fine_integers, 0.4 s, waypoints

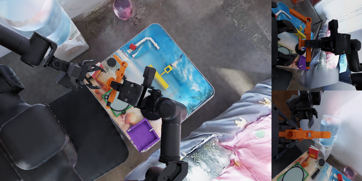R 342 33 337, -36 78 -51, 38 -37 -85, 28. L 310 90 342, 51 -72 -48, -85 -49 -16, 67. Camera 313 -153 1497, 7 9 -99, 78 -62 0
34223,3328,33741,-20068,-6464,1509,2768,31026,8973,34239,20268,-13066,13305,6678

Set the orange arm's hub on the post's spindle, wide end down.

34254,3223,33694,-20019,-6697,1483,0,30967,9587,34334,20293,-13049,13308,6756
